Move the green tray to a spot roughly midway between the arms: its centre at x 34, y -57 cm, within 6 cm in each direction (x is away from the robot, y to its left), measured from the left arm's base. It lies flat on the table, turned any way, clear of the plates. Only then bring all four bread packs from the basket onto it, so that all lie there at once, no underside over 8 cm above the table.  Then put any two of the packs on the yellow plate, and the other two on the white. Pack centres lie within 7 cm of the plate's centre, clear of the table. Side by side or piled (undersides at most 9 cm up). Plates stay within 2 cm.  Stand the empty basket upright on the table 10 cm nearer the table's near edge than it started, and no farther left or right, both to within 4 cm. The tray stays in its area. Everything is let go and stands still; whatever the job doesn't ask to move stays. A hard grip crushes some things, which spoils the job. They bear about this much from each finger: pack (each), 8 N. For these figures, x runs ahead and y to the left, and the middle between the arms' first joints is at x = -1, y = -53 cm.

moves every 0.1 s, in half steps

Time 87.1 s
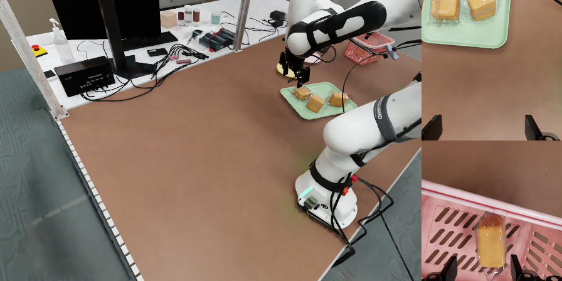C548 R797659661512599510568485572061e857542573 L600633456528595513543500409089e626522345

R520528501513504489500e456472491
R515524505511502494500e470482494
R508516505511502496500
R506508504511502496500
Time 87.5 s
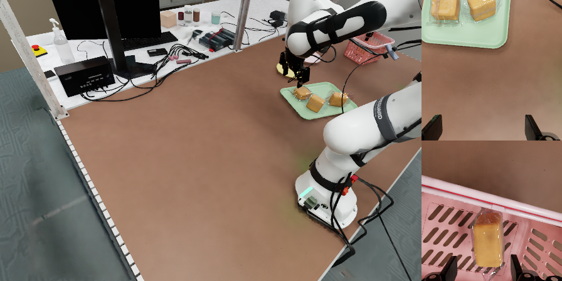C548 R798662661515598511568482571061e855540573 L600633456528595513543500409089e626522345

R503506503511500496500
R504506500509500496500
R504506500507500495500
R504502500505502496500
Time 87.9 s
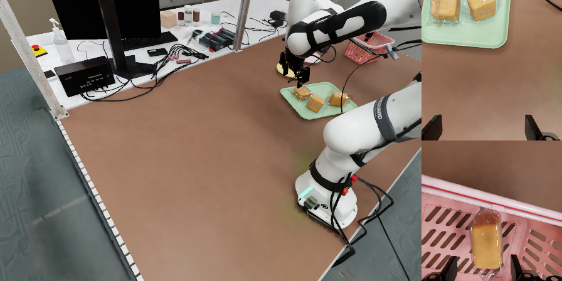C548 R799663661516598514568479571061e853539572 L600633456528595513543500409089e626522345

hold
hold
hold
hold
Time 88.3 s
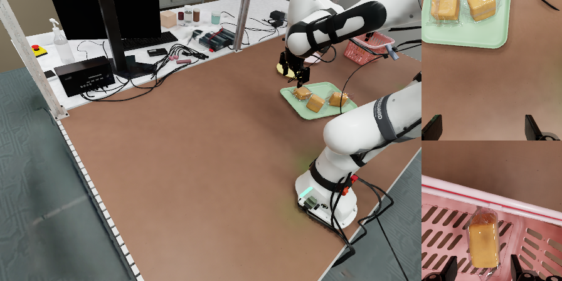C548 R799663661518597516568476570061e851538571 L600633456528595513543500409089e626522345

hold
R497504499
R496502500
R496502500
R498528507507494502500
R502554516514490503500
R506576515516490503500
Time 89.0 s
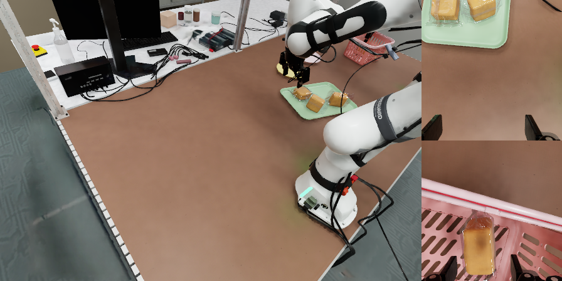C548 R800666663518596521565472570061e851538572 L600633456528595513543500409089e626522345

R507586508511492502500
R504582509506496504500
R500576513
R498568518
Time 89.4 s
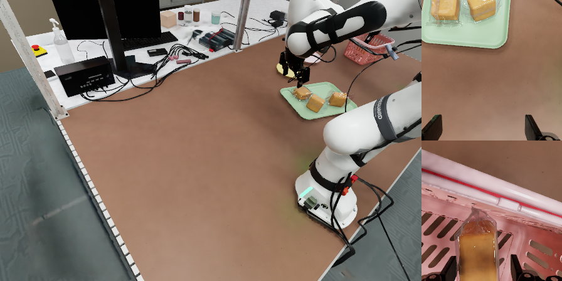C548 R803678663517595525563470571061e852542577 L600633456528595513543500409089e626522345

R498562524e512548549
R496542517e506532534
R494526507
R493510505501500502480
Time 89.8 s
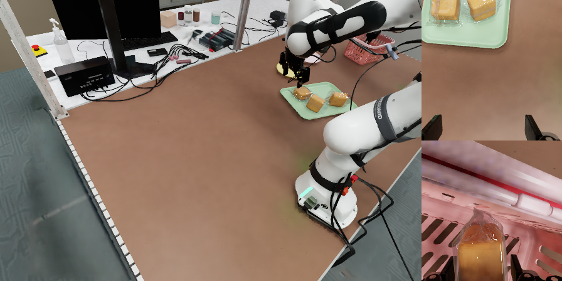C548 R803684664516596525564471571060e853546581 L600633456528595513543500409089e626522345

R496504506503500501480
R496502506500500500483
R498502505500500500494
R497504503
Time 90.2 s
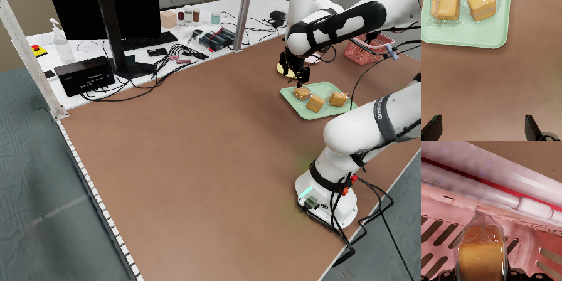C548 R803684664516595526564470571042e853546581 L600633456528595513543500409089e626522345

R497504503
R500504504
R500504504
R500502504
R500502504
R500502504
R498482490
R497462475
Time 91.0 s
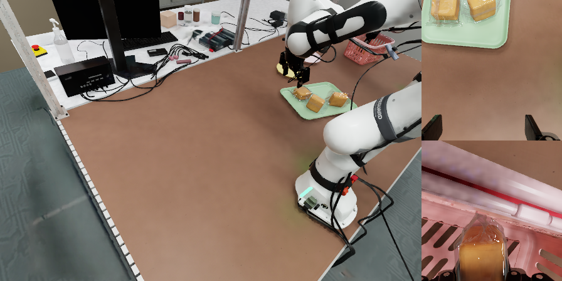C548 R802684665515595526564471571042e853546582 L600633456528595513543500409089e626522345

R494430466
R494404455
R505404462
R514414469498498490500
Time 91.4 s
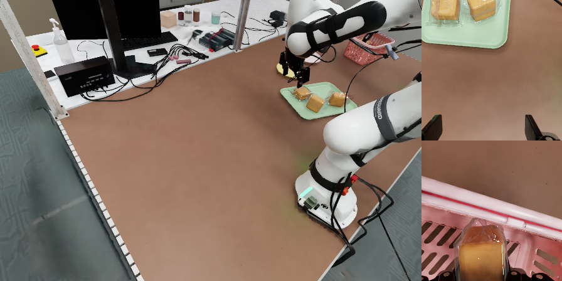C548 R797673664511596526566473570042e853542576 L600633456528595513543500409089e626522345

R519446471498498488500
R522472473498498488500e459458458
R523488470496498491500
R522494473496498491500
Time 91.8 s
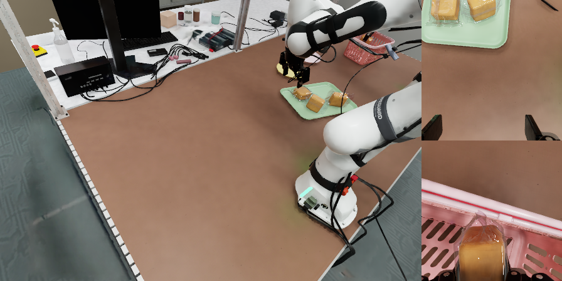C548 R797668663513595527566471570042e850538572 L600633456528595513543500409089e626522345

R521494475497498493500
R519494478497498493500
R516492481498498494500
R510492488
